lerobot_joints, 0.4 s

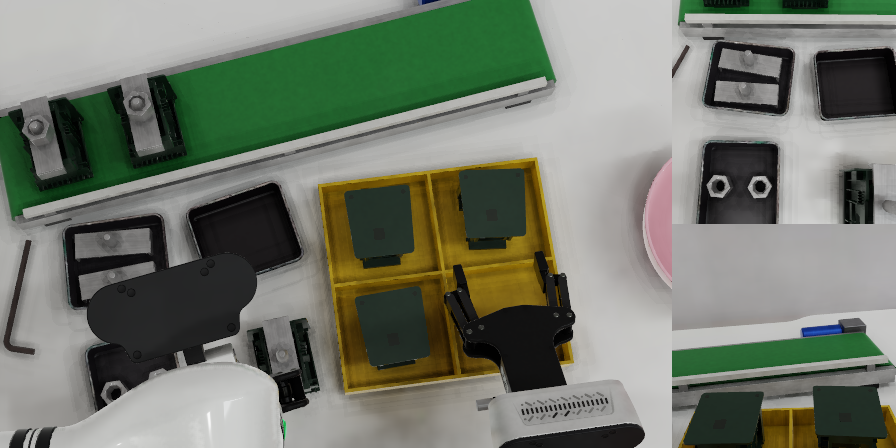R joints -4 120 -172 -70 -72 69 121, 307 -138 55, 89 -6 -46, -6 -100 1, 61. L joints -59 -100 149 109 -46 -88 -103, 254 85 117, 21 1 -98, 4 -100 0, 19. Camera 166 35 950, 23 -5 -97, -22 -97 0
{"right_j1.pos": -3.8, "right_j2.pos": 120.5, "right_j3.pos": -171.6, "right_j4.pos": -70.2, "right_j5.pos": -72.3, "right_j6.pos": 69.3, "right_j7.pos": 120.7, "right_grip.pos": 99, "left_j1.pos": -59.1, "left_j2.pos": -99.7, "left_j3.pos": 148.9, "left_j4.pos": 109.2, "left_j5.pos": -45.7, "left_j6.pos": -88.2, "left_j7.pos": -102.8, "left_grip.pos": 31}

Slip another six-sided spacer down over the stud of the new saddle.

{"right_j1.pos": -3.8, "right_j2.pos": 120.5, "right_j3.pos": -171.6, "right_j4.pos": -70.2, "right_j5.pos": -72.3, "right_j6.pos": 69.3, "right_j7.pos": 120.7, "right_grip.pos": 100, "left_j1.pos": -61.8, "left_j2.pos": -103.1, "left_j3.pos": 148.0, "left_j4.pos": 109.6, "left_j5.pos": -46.3, "left_j6.pos": -91.5, "left_j7.pos": -105.8, "left_grip.pos": 0}
